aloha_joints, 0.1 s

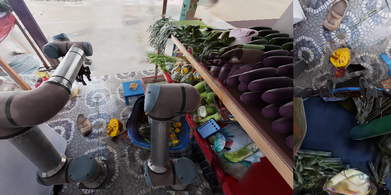R joints 94 -60 132 -155 -119 111, 399 -229 176, -8 -50 -86, 97 -23 4, 76. L joints 96 -75 76 -79 -103 113, 533 387 551, -19 -25 -95, 95 -28 -12, 52. Camera -111 -40 1163, 64 -1 -77, 2 -100 3
[1.672, -1.308, 1.329, -1.374, -1.793, 1.975, 0.59, 1.640, -1.048, 2.306, -2.700, -2.076, 1.932, 0.87]

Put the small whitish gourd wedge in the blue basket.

[1.672, -1.308, 1.329, -1.374, -1.793, 1.975, 0.60, 1.640, -1.048, 2.307, -2.701, -2.076, 1.932, 0.48]
